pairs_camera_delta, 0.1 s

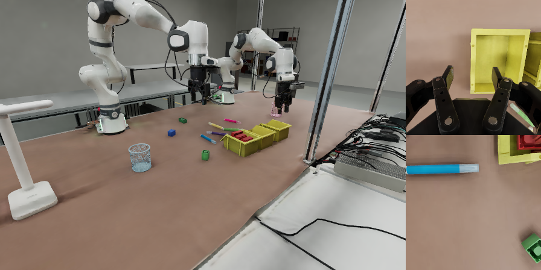R -20 -156 1019, 0 92 39, 61 31 -73, 85. L 469 -135 1233, 5 96 26, -79 20 -59, 60. Camera 505, 0 -92 -40

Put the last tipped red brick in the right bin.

R: position x=-1 y=+0 z=+0 rotation rx=+0.0 ry=-0.1 rz=+0.2 grip=-1 | L: position x=-5 y=-81 z=+30 rotation rx=+4.3 ry=-0.7 rz=+1.6 grip=+25
